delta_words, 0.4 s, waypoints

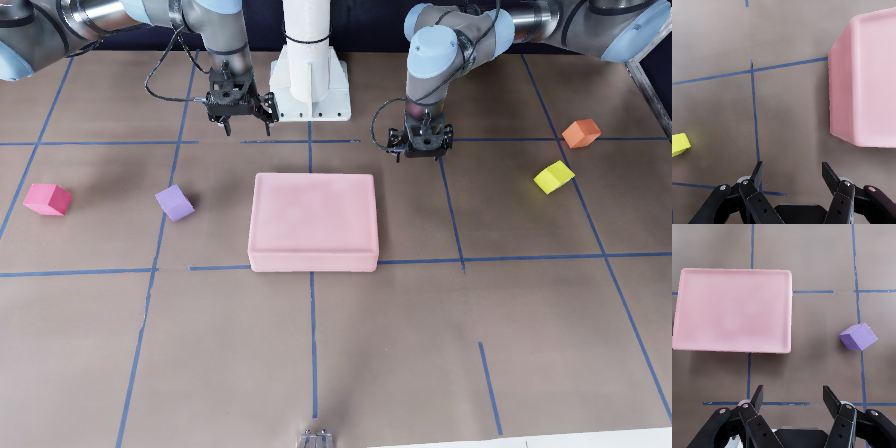R -174 612 511, 0 99 -10, -100 0 -4, 88. L 234 660 489, 18 98 0, -98 18 3, 88. Camera 807, 4 91 42, 100 -5 0

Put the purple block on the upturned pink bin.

R right 0 tipaway 0 close 1 L right 176 down 45 near 12 tipaway 14 tipright 10 close 1
